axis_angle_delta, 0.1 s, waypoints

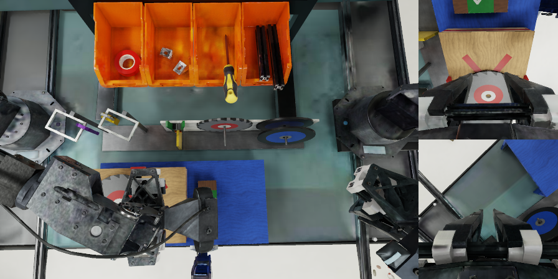R -211 -283 241, -20 17 -96, 65 76 0, 17. L -204 96 184, 0 1 -100, -100 -1 0, 50. Camera -147 -6 682, 16 -2 -99, -2 -100 2

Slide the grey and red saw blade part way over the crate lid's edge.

right position: 0.1 0.0 0.0; rotation: 0.50 -0.80 0.33 0.4; gripper: 1.7
left position: 0.0 0.1 -0.4; rotation: -0.94 0.23 0.27 0.4; gripper: 5.0
